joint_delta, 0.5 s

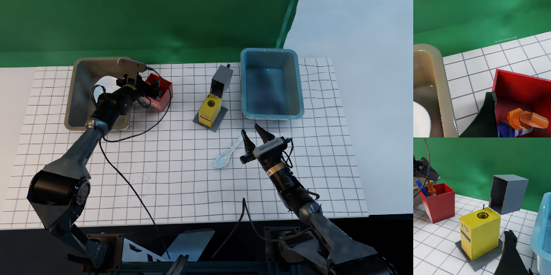R joints 8 75 -17 -18 -47 12, 329 -181 190, 90 41 -13, 42 -91 0, 39. L joints -13 111 -86 -9 19 10, 536 148 153, 73 -23 -64, -30 -95 0, 65. Camera 73 -32 878, 33 -2 -94, -3 -100 1

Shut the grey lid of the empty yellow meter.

R500500500500500500501 L439458441570606419501
